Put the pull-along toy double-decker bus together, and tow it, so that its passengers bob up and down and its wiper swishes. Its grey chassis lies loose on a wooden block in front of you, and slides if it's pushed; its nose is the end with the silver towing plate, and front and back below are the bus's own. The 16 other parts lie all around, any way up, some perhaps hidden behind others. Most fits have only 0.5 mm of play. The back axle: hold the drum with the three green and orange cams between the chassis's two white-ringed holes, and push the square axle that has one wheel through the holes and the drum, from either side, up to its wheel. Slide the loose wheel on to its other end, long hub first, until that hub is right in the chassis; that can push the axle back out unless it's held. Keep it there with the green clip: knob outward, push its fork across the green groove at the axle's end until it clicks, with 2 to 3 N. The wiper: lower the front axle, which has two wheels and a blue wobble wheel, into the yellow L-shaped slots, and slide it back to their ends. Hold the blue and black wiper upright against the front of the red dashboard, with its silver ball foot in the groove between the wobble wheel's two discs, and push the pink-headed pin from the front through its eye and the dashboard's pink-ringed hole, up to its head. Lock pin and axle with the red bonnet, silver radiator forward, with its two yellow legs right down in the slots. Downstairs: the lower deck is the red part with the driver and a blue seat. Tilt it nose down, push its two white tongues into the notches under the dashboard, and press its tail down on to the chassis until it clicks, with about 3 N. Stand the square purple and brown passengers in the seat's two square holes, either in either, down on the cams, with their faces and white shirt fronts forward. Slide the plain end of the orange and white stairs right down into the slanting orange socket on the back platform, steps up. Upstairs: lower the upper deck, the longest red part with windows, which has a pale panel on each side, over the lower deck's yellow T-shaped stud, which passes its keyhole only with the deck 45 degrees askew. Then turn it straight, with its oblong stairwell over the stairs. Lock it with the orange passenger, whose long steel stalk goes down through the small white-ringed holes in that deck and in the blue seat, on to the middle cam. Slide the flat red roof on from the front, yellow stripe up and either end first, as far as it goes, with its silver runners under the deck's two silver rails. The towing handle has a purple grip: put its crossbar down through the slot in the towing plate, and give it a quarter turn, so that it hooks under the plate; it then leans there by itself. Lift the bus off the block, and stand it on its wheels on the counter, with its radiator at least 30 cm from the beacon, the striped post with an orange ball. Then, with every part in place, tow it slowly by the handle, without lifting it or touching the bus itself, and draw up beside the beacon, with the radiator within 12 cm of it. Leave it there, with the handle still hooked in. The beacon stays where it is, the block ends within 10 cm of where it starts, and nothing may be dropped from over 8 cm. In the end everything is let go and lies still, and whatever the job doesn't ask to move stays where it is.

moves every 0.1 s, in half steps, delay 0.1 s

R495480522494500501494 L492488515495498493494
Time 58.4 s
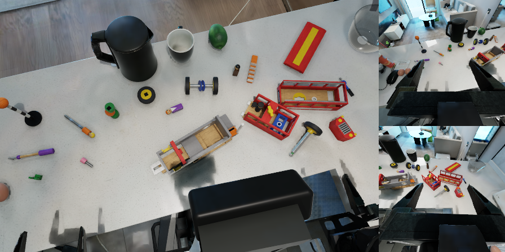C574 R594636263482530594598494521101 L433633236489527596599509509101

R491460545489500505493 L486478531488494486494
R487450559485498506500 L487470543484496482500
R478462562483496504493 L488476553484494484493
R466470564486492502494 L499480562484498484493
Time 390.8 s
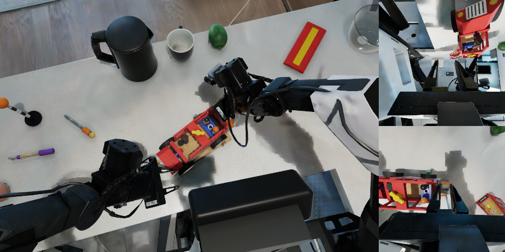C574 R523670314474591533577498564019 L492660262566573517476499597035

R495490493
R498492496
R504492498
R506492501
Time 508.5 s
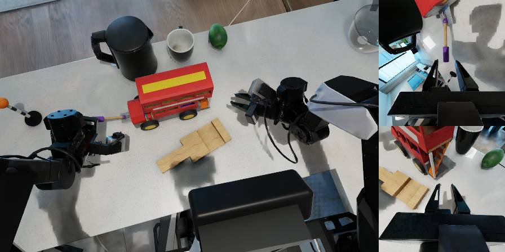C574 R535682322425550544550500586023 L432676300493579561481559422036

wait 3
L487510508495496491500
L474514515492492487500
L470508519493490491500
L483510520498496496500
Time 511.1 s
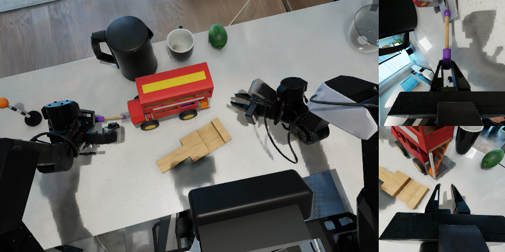C574 R535682322425550544550500586023 L428684307495581558487557419016

L506476503486500531490
L514468504486502535490
L520468504488504533490
L508478503493502523490
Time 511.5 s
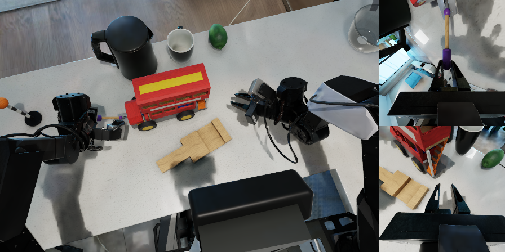C574 R534682322425550544550500586023 L427680307477583551478547414016

L496486500496502514490
L483496492497502506490
L481500490
L471502486
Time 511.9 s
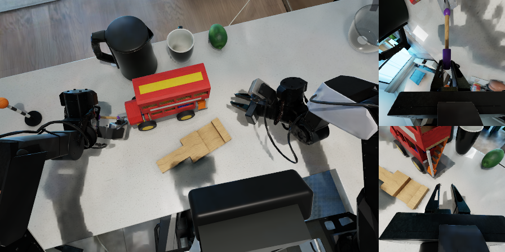C574 R534682322425550544550500586023 L426677307472582550473543414016

L465502486
L462500483
L464500484
L464502484
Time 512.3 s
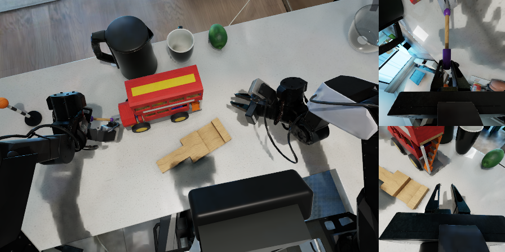C574 R534682322425550544550500586023 L421677305472582550473543414016

L465502486
L463502486
L464500484
L464500484
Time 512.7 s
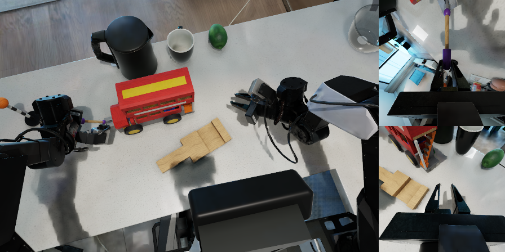C574 R534682322425550544550500586023 L415677304472582550473543414016

L464502484
L463502486
L463502486
L464500484
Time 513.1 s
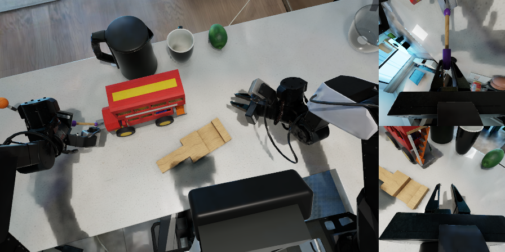C574 R534682322425550544550500586023 L408677302472582550473543414016

L464500484
L464502484
L463504486
L463502488
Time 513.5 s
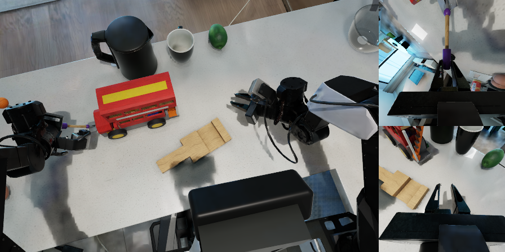C574 R534682322425550544550500586023 L402677300472582550473543414016

L463500491
L463500490
L463498490
L463500488
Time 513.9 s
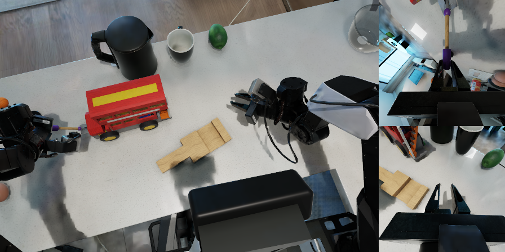C574 R534682322425550544550500586023 L396677298472582550473543414016

L465502486
L465502488
L465502488
L463500488
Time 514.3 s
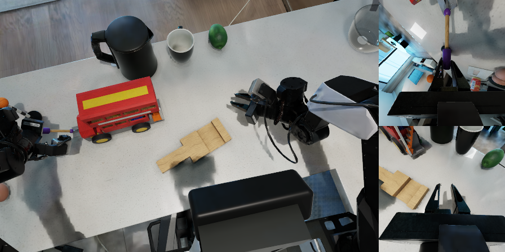C574 R534682322425550544550500586023 L390677297472582550473543414016

L463500488
L463500488
L465500488
L465500490
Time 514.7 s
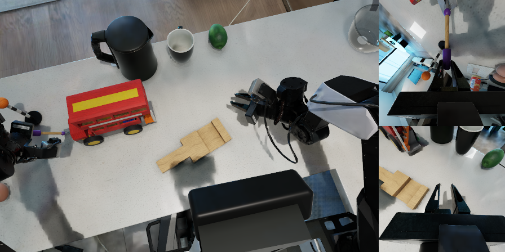C574 R534682322425550544550500586023 L384677295472582550472543414016

L463500490
L463500490
L463500488
L463500488
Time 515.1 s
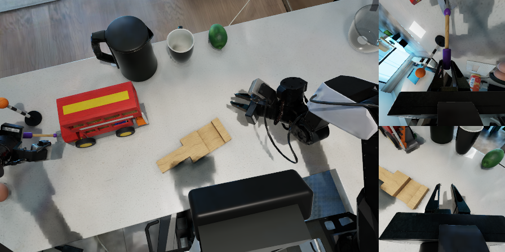C574 R534682322425550544550500586023 L377677293472582550473543414016

L463500488
L463500488
L465500488
L465500488
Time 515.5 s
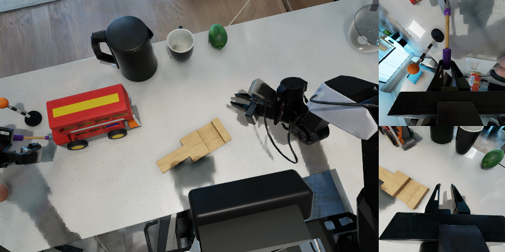C574 R534682322425550544550500586023 L371677291472582550473543414016

L463500490
L463500488
L463500488
L463500488
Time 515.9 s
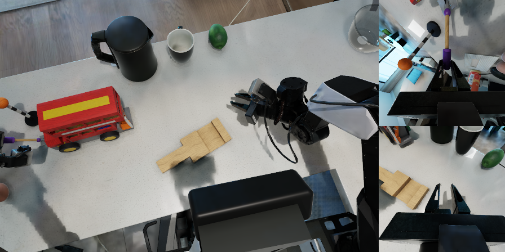C574 R534682322425550544550500586023 L365677290472582550473543414016

L463500490
L463500488
L467500488
L475500491
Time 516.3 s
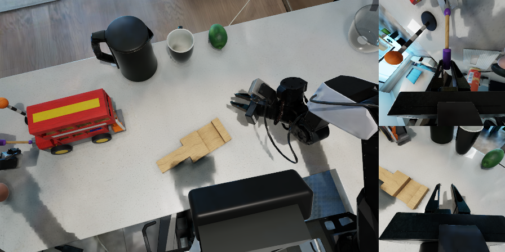C574 R534682322425550544550500586023 L359677288472582550473543414016

L481500494
L485502494
L483500494
L487500494
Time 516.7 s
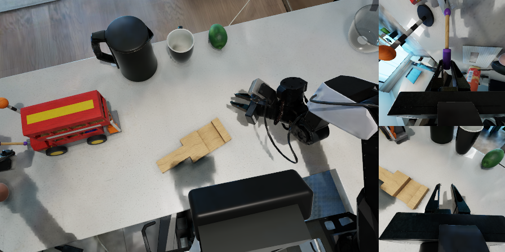C574 R534682322425550544550500586023 L356677287472582550473543414016

L485500494
L485500494
L487500494
L491500495
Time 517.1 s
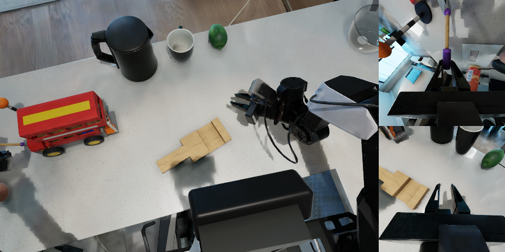C574 R534682322425550544550500586023 L353677286472582550473543414016

L496500498
hold
hold
L494508497501500490490
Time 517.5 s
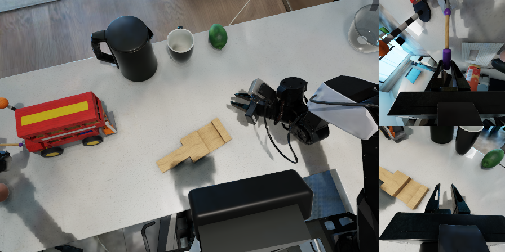C574 R534682322425550544550500586023 L353677286471582550473543414016

L490514497506500481490
L487516494507500479490
L487516494507500479490
L488516497507500479490
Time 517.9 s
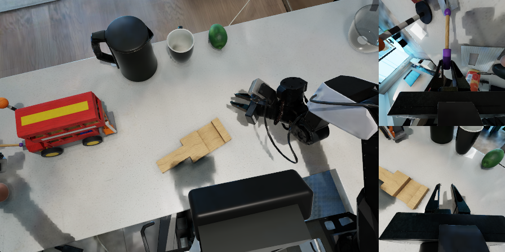C574 R534682322425550544550500586023 L351680286482583553477549416016

L488516497507498479490
L492510497503498488490
L494504497
L500502498498498498516
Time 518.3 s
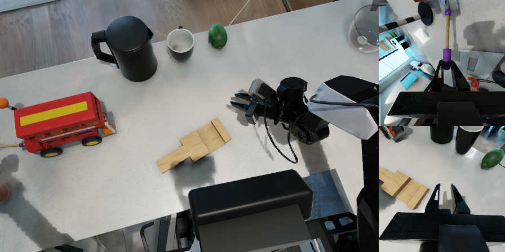C574 R534682322425550544550500586023 L350682285490582556482554418016

L502500500500498498516
L502500500500498498513
hold
hold
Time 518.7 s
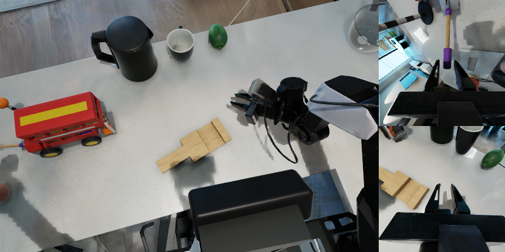C574 R534682322425550544550500586023 L350682285490582556483554418030

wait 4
L504478484
L510456467
L507438459
L505436458
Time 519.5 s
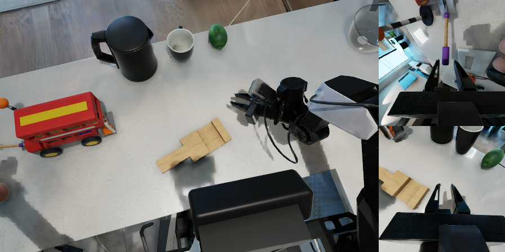C574 R534682322425550544550500586023 L351677281491583556484554417030

L501462474
L499486490
hold
hold
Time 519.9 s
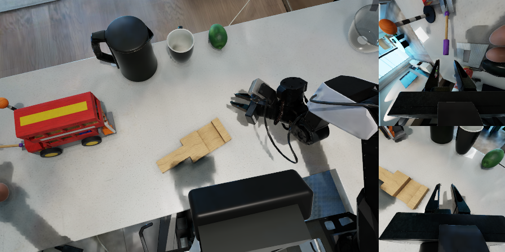C574 R534682322425550544550500586023 L351670278490582556484554418030

hold
hold
hold
hold
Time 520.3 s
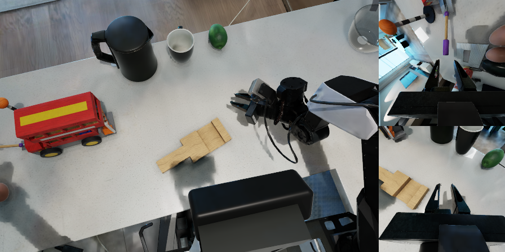C574 R534682322425550544550500586023 L351670277490582556483554418030

hold
hold
hold
hold
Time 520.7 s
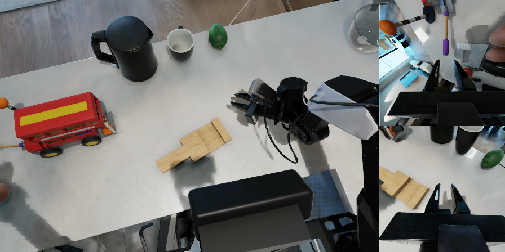C574 R534682322425550544550500586023 L351671277490582556483554418030

hold
hold
hold
